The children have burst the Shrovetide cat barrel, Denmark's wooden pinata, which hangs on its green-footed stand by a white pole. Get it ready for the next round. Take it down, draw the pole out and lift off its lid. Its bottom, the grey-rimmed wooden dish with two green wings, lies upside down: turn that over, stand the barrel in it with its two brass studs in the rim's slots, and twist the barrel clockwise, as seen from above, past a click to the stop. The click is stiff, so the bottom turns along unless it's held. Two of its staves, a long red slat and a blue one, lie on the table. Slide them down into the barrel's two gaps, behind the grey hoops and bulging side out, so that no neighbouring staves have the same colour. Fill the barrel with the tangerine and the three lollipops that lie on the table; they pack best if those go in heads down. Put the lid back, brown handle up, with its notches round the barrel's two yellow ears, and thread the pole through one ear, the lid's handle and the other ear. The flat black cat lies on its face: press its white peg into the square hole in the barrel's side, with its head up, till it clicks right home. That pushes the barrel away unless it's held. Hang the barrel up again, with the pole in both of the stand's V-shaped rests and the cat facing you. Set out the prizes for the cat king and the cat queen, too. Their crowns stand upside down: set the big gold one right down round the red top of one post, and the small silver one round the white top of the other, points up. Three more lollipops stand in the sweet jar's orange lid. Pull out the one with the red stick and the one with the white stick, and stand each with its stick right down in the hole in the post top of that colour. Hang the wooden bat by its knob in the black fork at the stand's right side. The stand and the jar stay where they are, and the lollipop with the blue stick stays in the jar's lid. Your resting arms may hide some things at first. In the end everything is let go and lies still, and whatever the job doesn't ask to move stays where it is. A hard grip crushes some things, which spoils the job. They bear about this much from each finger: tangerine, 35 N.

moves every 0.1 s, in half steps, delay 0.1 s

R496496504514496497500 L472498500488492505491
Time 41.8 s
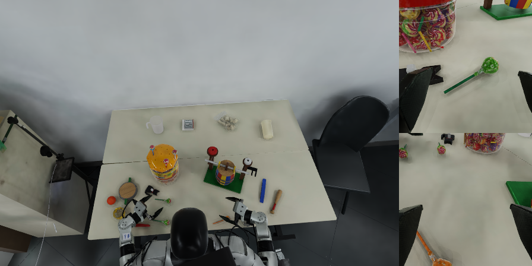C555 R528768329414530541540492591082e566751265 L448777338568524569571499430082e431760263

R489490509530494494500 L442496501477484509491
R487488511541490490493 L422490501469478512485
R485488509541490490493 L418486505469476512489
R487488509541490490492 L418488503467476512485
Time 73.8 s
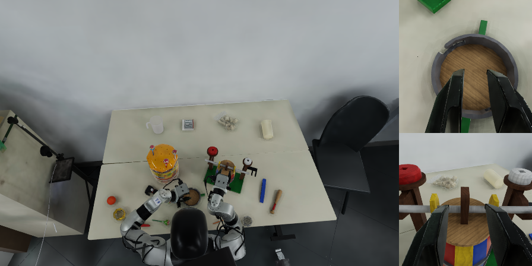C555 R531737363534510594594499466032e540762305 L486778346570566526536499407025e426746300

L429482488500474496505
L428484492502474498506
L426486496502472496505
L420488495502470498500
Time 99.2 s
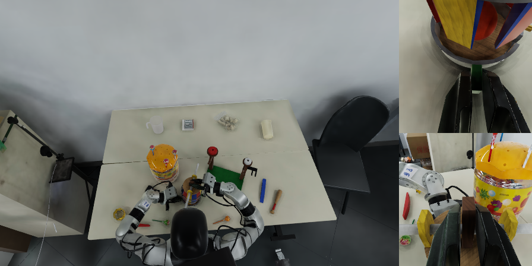C555 R489738348404515525525502597010e560749306 L477788344579560514519498402009e424747296

hold
hold
hold
hold
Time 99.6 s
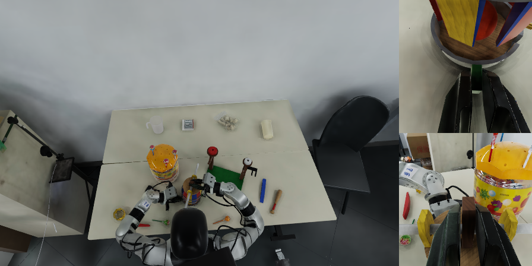C555 R489738347404515525525501597010e560749306 L477788344579560514519498402009e424747296

hold
hold
hold
hold
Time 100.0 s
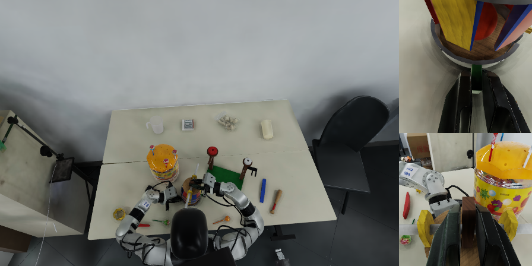C555 R489739347404515525525501597010e560748306 L477788344579560514519498402009e424747296

hold
hold
hold
hold
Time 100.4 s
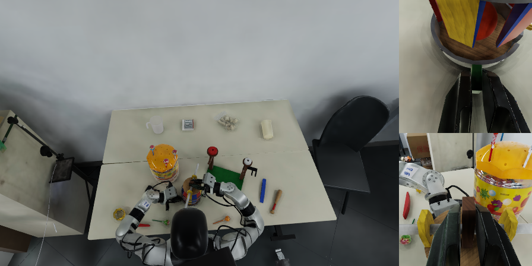C555 R489739347404515525525501597010e560748306 L477788344579560514519498402009e424747296

hold
hold
hold
hold
hold
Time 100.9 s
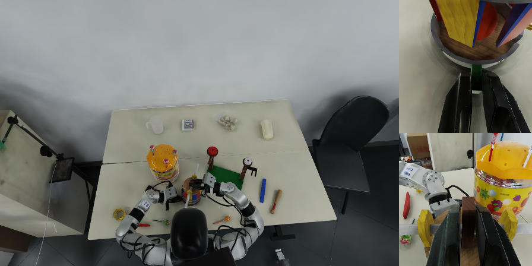C555 R489739347404515525525501597010e560748306 L477788344579560514519498402009e424747296

hold
hold
hold
hold
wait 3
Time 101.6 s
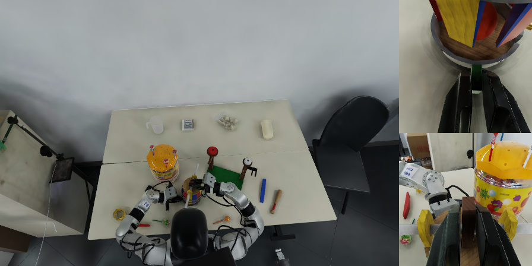C555 R489739347404515525525501597010e560749306 L477788344579560514519498402009e424747296

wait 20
R498506502
R498514502
R498520502
R498524500
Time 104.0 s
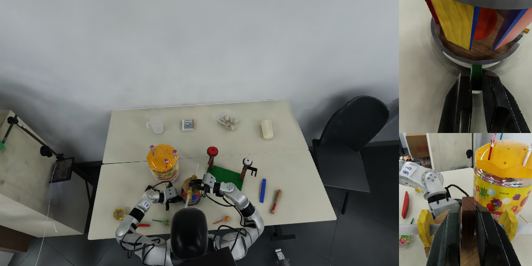C555 R489740348404515525526501597010e560749305 L477788344579560514519498402009e424747296

R496520502
R492516502
R490514501
R490514501
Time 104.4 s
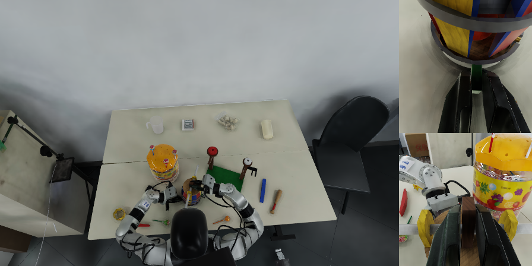C555 R488743348404515525526501597010e559751304 L477788344579560514519498402009e424747296

R490516501
R490516501
R492510500
R496510500
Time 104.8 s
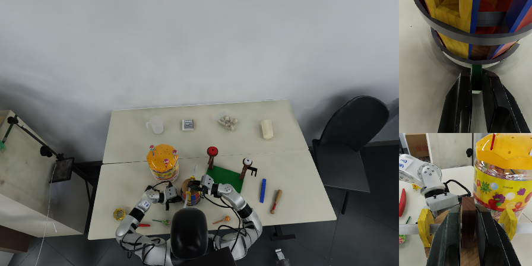C555 R487745348404514525525501597010e559752304 L477788344579560514519498402009e424747296

R500508500
R500508500
R500508500496510498491
R500508502498524498491
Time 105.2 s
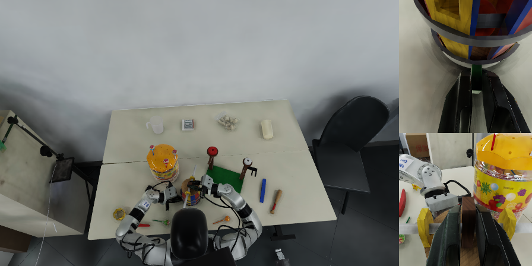C555 R487745348405514526527500596010e558752304 L477788344579560514519498402009e424747296

R500508500498532498491
R502506502496534500491
R502506502496536498491
R502506502496536498491
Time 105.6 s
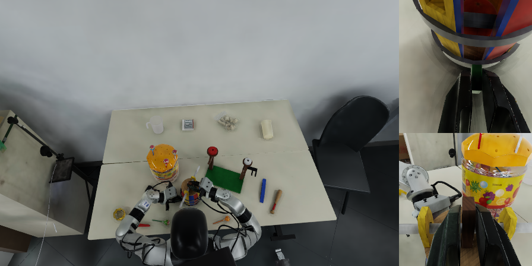C555 R487745349412514545545500589010e557755301 L477788344579560514519498402009e424747296

R504506502498536498491
R504508502498534498491
R504508502498534498491
R504508502498534496491
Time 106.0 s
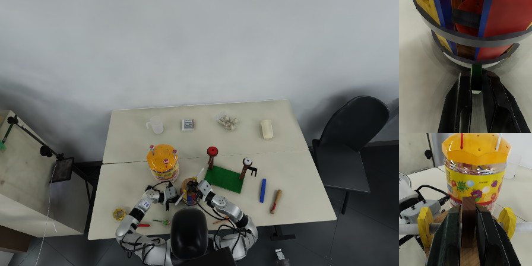C555 R487744350423513562563500578010e553759299 L477788344579560514519498402009e424747296

R506510502498532496491
R506510502498530496491
R504510500498528498491
R504508500498528498491
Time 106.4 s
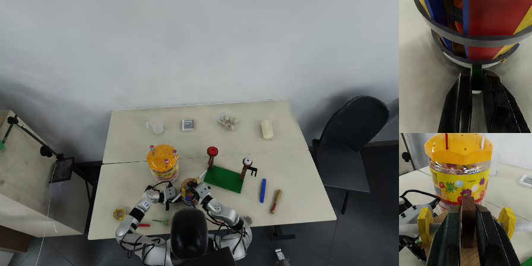C555 R487744350435513575576501565010e548762299 L477788344579560514519498402009e424747296

R502508500498520496491e486504503
R502510500498510494491e500498504
R502510500
R502508500
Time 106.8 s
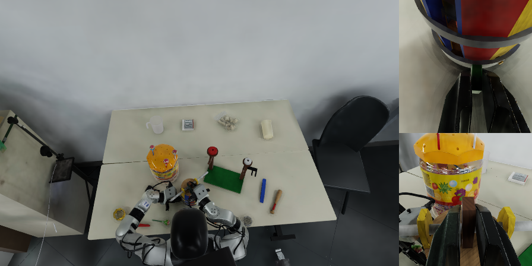C555 R487744350440514579580500560010e546763300 L477788344579560514519498402009e424747296

R502508500498498498491
R502508500498494498491
R502508500498494498491
R500508500
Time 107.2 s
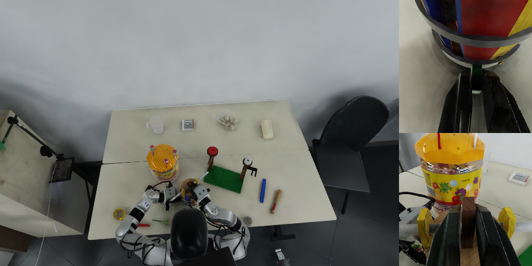C555 R487744350439514578579500562010e547762300 L477788344579560514519498402009e424747297

R500508500
R500506500
R500506500
R500506500
R500506500
R500506500
R500504500
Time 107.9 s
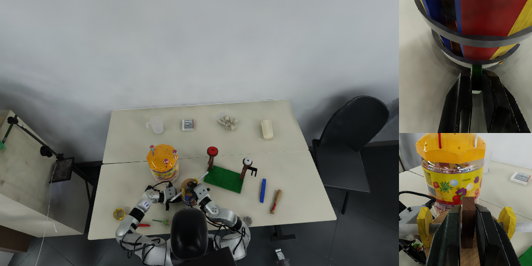C555 R487745350438515577578500562010e548762300 L477788344579560514518498402009e424748296

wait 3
Le511526489
Le519540485
hold
hold
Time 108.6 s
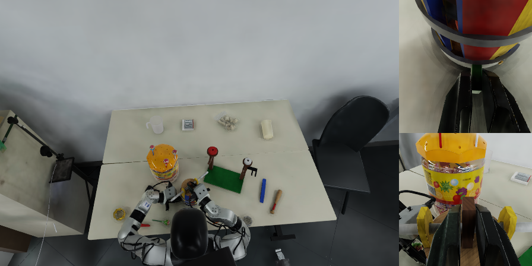C555 R487745350438515577578500562010e548762300 L477788344579559514519497402009e426751295

hold
hold
hold
L500500498502502498518
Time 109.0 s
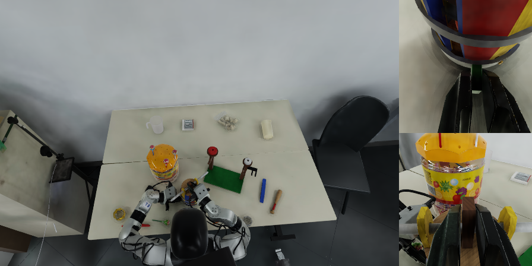C555 R487745350438515577578500562010e547762300 L477788344579560514519498402009e426752295

L500500500500500498518
L502498500500500498513
L502494504
L502494504
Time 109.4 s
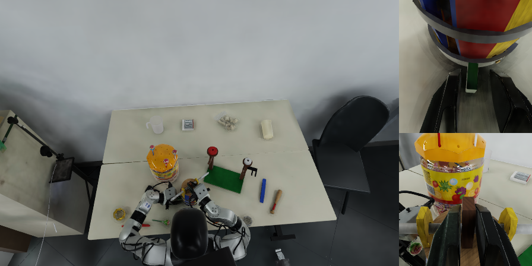C555 R487745350439515578578500562010e547762300 L477788344579560514519497402025e426753294

L502496502
hold
L482464499
L464430496
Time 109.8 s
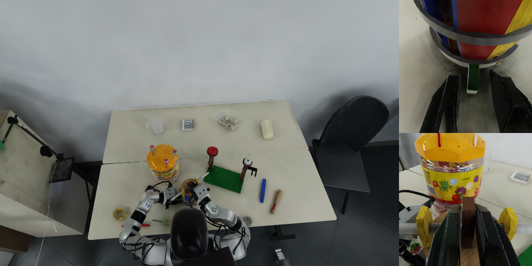C555 R487745350439515578578500562010e547762300 L477787344579560514519498402025e425751294

L466398500502490496500
L475386509502482492500
L489378517503472490506
L492374526503466490506
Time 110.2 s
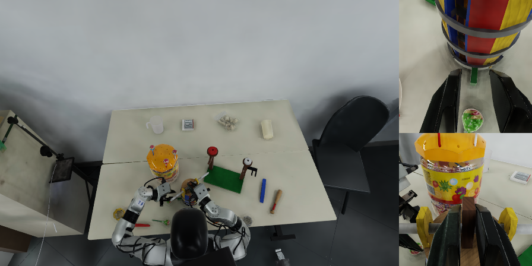C555 R487745350439515578578500562010e547762300 L471768346579557522527499404028e421744293

L495380520503464490506
L493388512501464490500
L495418476501464490500
L495440446501464490500
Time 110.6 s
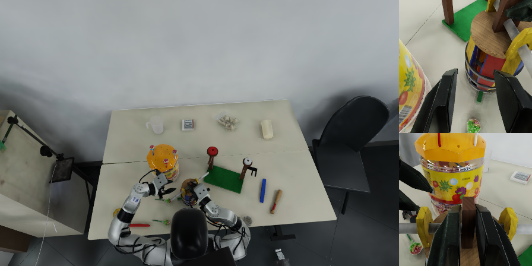C555 R487745350439515578578500562010e547762300 L472748349576550541547500412033e419739293

L496470434500472494500
L499480444502482498500
L501494456500490498500
L500500466500492498500e490494463
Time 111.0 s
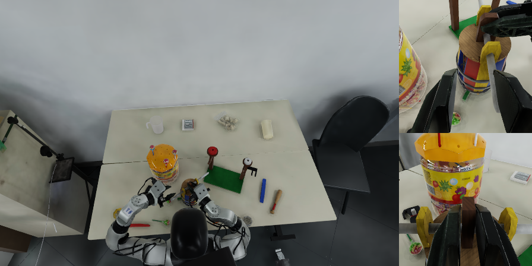C555 R487745350439515578578500562010e547762300 L471743339572548551558500419033e418740288

L500502472498492498500e488488461
L501498478500494498500
L501494482
L499500484498496500500
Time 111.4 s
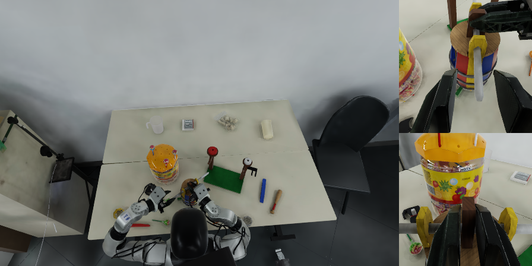C555 R487745350439515578578500562010e547762300 L472743335570546554561499421033e416740283

L497502484498494500500
L497504484496494500500
L497504490e495488478
L498506494e495488484
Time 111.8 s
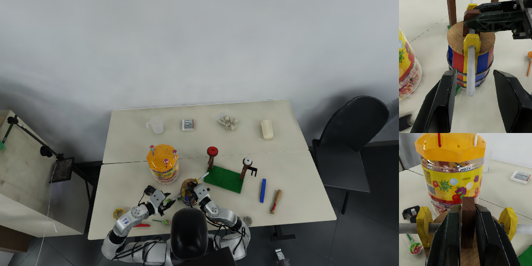C555 R487745350439515578578500562010e547762300 L472743332569546556563499422033e416740281

hold
hold
L496506500
L496506500
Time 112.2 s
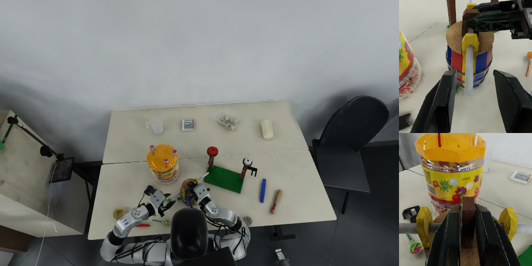C555 R487745350439515578578500562010e547762300 L472743332569546556563500422033e416739280

L496504502
hold
hold
hold
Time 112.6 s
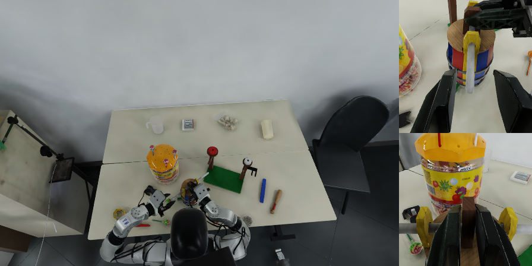C555 R487745350439515578578500562010e547762300 L471743332569546556564499423033e416739280

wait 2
L513516513
L526532528500502500500
L530536534
L530534528500504500500
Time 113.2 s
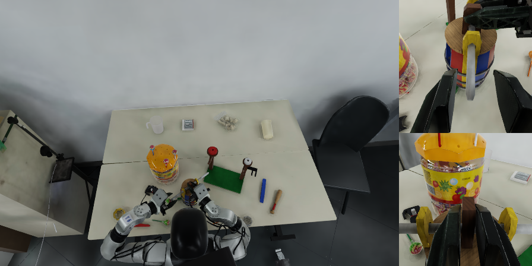C555 R487745350439515578578500562010e547762300 L475747335569547554562498422033e416739282

L525524521
L519516519
L511508511
L506502504
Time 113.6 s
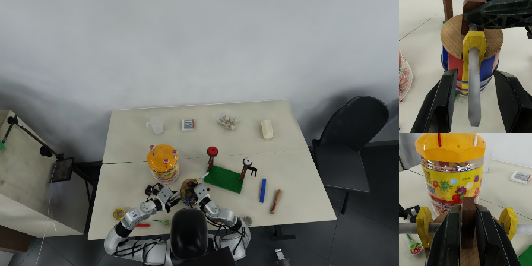C555 R487745350439515577578500562010e547762300 L478751338570548553561497421033e417741286

L504496502
L504494504
L504496502504500498467
L504494502504500498467
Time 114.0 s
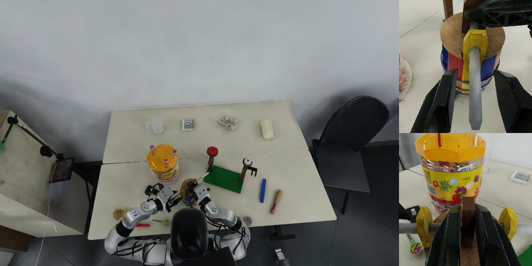C555 R487745350439515577578500562010e547762300 L478751338570548553561497421020e417741286

L502494502504500498481
L502496500502500498492
L502498500502500500492
L502498500502500500492
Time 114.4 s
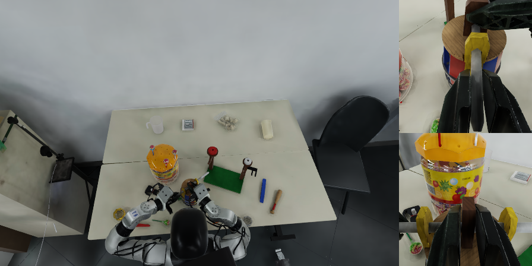C555 R487745350439515577578500562010e548762300 L478751338570547554562498422010e418742286

L489498489
L475498479
L460496470
L452492465
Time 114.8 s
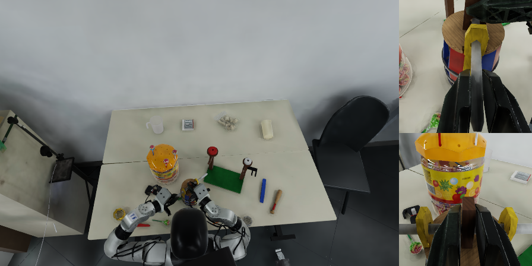C555 R487745350438515577578500562010e548762300 L475751335570547554562496422010e417743280

L442492459
L437492454
L456492471
L454492471
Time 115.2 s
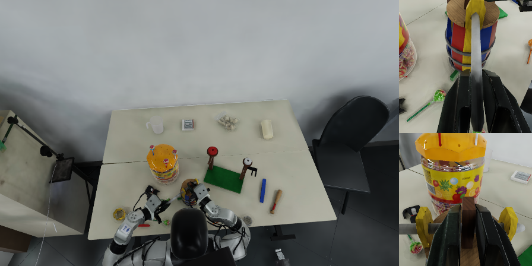C555 R487745350438515577578500562010e548762300 L465751328570546554563496422010e419745267

L448494463e516496433
L458496471e514492441
L459494474
L460494472
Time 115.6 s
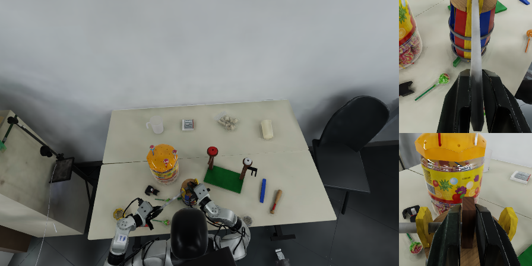C555 R487745350439515577578500562010e548762300 L458751322570547554562498422010e421745258

L456496469
L471496482
L477496485
L477498485
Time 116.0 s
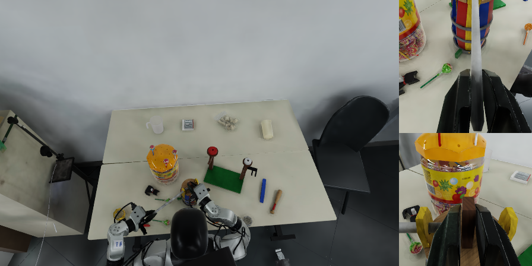C555 R487745350439515577578500562010e548762300 L452750318570546555562499422010e424745252

L477500483
L481500487e505482476
L483502487e503480478
L485500489
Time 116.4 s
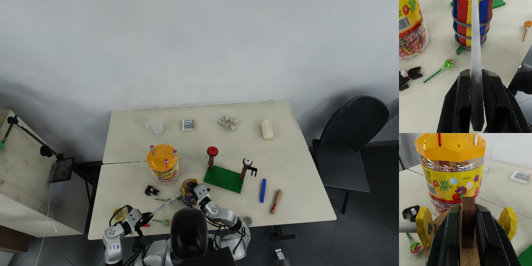C555 R487745350439515577578500562010e548762300 L449750315570546555562500422010e425744250

L487500489
L485502487
L489504489
L492504494e501482488
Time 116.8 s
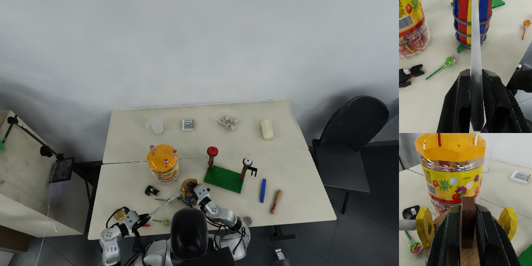C555 R487745350439515577578500562010e548762300 L447749314570545556562501422010e426743248

L496504496e499482490
hold
hold
L504502498
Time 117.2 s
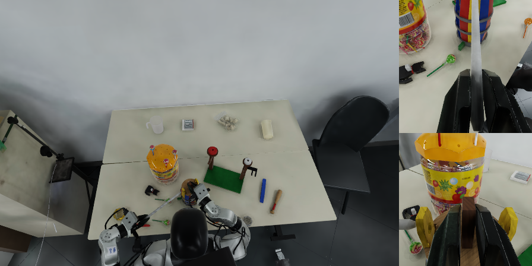C555 R487745350439515577578500562010e548762300 L446749313569545556563501422010e426742246

hold
hold
hold
hold
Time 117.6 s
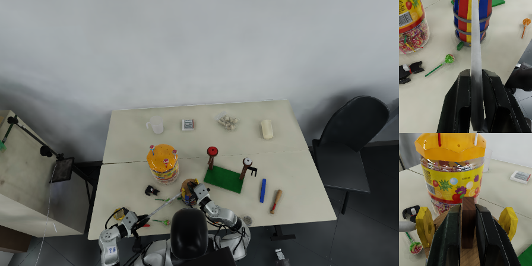C555 R487745350439515577578500562010e548762300 L446750313570545555562499422010e426741246

hold
L472514504500490500492
L445528509500480500492
L425540512500474502492
L446528507500480500492
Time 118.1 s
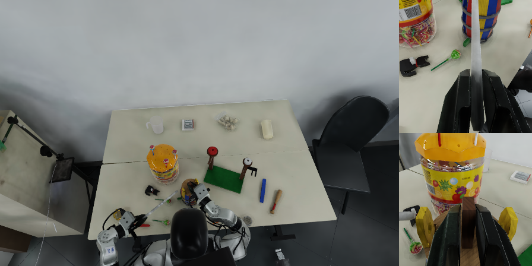C555 R487745350439515577578500562010e548762300 L439753315565545561569498428010e427742246

L446528507500480500492e504500494
Re514492501 L438532506502478500492e502500496
Re516492503 L423540510502474502492
L448528507502482504492
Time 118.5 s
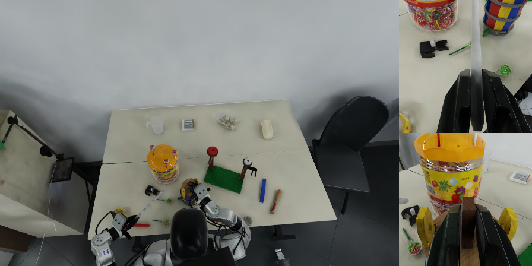C555 R488745350439515578579499561010e549761300 L429759316557545569578497437010e427743246

R496502496498488502491 L446528507500480502492
R496500496500478500491 L439532508502478502492
R496498496500472502491 L423538510502472502492
R496498498500480502491 L448528505500480502492e498502506
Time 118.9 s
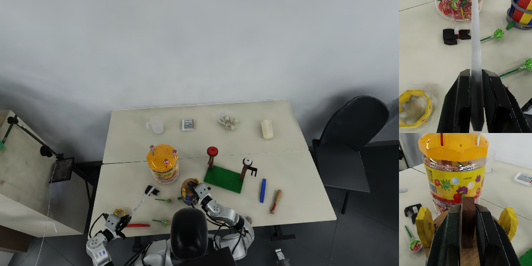C555 R488745350432515572573499569010e552759300 L419764318548545576585498447010e427745248

R494498496500480502491 L446530503500480502492e496502508
R494498494500476500491 L440530506500480502492
R494498494500470500491e532472506 L427532514504476502492
R496498496500480500491e526478506 L448526507500482504492
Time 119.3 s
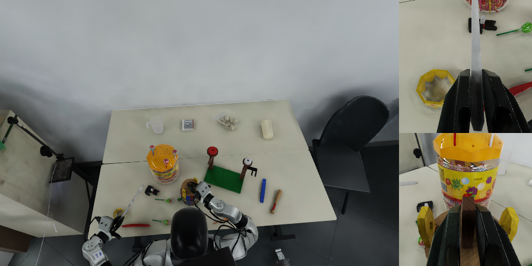C555 R487745349423515562563500578010e556757300 L408770319537544581591497460010e426746251

R496498496500480502491 L448528505500482502492
R494498496500476502491 L439530508500480504492
R494498494500470500491 L425536512500476504492
R496498494500478500491 L448526505498484504492
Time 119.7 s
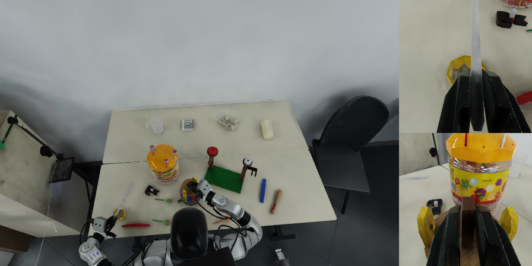C555 R486745349415515551552501586010e559754301 L398776321526544586596497472010e424749256

R496498494500476500491 L450530503498484502492
R496498494502472500491 L444536507498482502492
R496498494502472498491 L443536509500482504492
R498498494502468500491 L464542500498488504492
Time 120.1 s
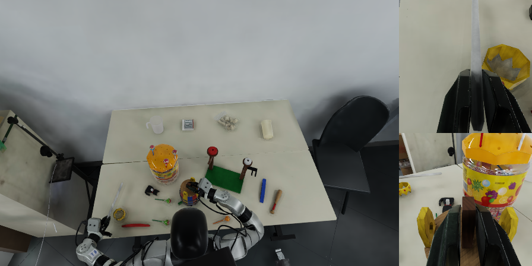C555 R485745348409515538539502592010e560751303 L388781322515544588599497485010e423751263

R498498494502462500491 L486548497
R498498494502456500491 L496538500
R498498494502456498491 L500532500
R500498494502456500491 L502514500496504504514
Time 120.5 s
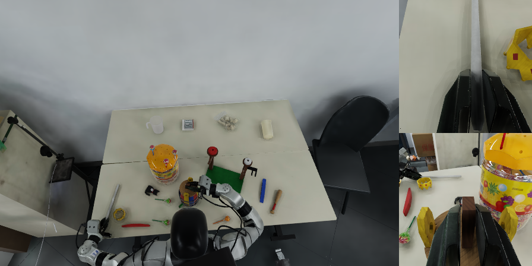C555 R484745347402515514514502599010e558749307 L386789321512544589599496488010e422752269

R502498494502456500491 L504506500496504504500
R502498494502456500491 L506502502498504502510
R502498494502456500491 L506502504
R504498494502458500491 L504476492498504500500
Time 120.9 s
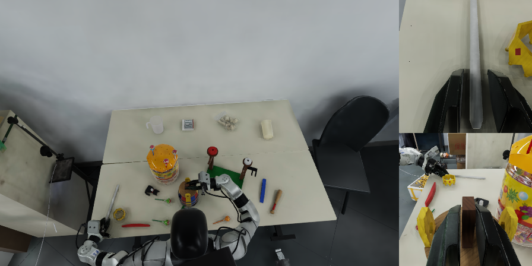C555 R484745345402514487487503599010e554746314 L385789321512545588599498487022e422751268

R504498494502460500491 L503448478498506502500
R506498496504472500491 L505442486
R506498498504470500491 L514448503504514504500
R506498496504464500491 L522458503497520510500e493472476
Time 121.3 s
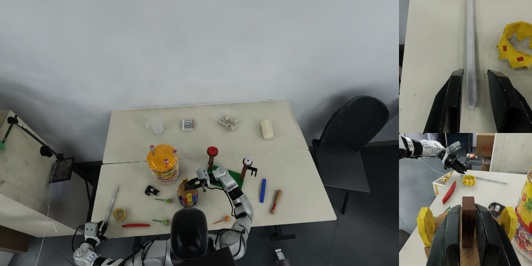C555 R483745344407513466466503594010e548743319 L386783317514548586599498484022e421748262

R506498500504474500514 L532472500491530516500e491468477
R508500502504490500506 L542476506491538517500
R508498502504498500518 L543484511491538517505
R504490502506498502512e510482505 L542486504489538519505
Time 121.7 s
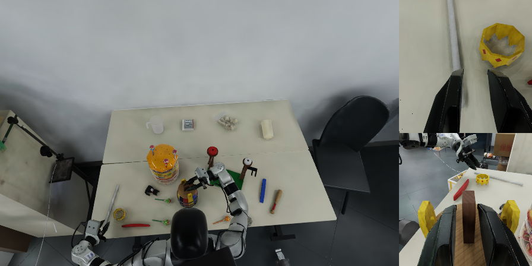C555 R484747343411514456457504590022e544740322 L391780316525556579594505467024e420744259

R510468507506500502512e518470507 L542488502487540521500
R514444509506502504506 L540490502485540521500
R512448507502512502506 L540490502485540521500
R508460502500520500500 L540492500485540521500
